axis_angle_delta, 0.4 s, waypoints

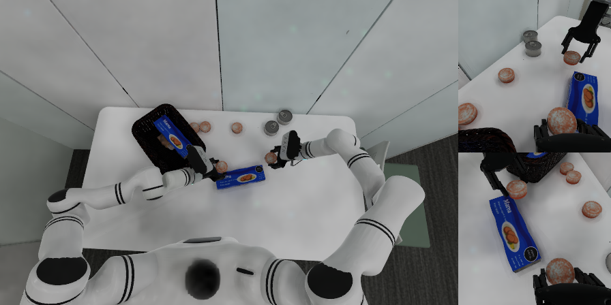R 359 -223 59, 7 48 -87, 98 -18 -2, 49. L 307 -4 81, 33 -53 -78, -84 -54 1, 49. Camera 122 -55 958, 28 2 -96, 3 -100 -1

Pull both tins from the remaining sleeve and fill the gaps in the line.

right position: 3.1 2.7 0.6; rotation: -0.03 -0.04 -1.00 10.2; gripper: 3.4
left position: 4.8 -1.8 0.1; rotation: 0.05 0.03 1.00 12.6; gripper: 3.5
